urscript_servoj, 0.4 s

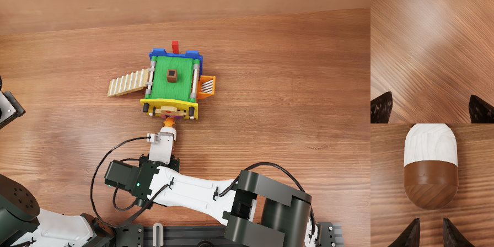R joints 72 118 76 -42 33 76, 211 94 37, 55 -7 -83, -13 -99 0, 22. L joints 39 101 82 -57 1 0, 293 485 152, 20 16 -97, 64 -77 0, 72. Camera 50 10 786, 33 3 -94, -1 -100 -4
servoj([1.2538, 2.0676, 1.3282, -0.7322, 0.5729, 1.3337]) # right
rq_move(192) # right
servoj([0.6784, 1.7694, 1.4322, -1.0003, 0.0097, -0.0045]) # left
rq_move(54) # left

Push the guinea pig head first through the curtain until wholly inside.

servoj([1.2346, 2.0891, 1.2885, -0.6080, 0.7169, 1.2821]) # right
rq_move(195) # right
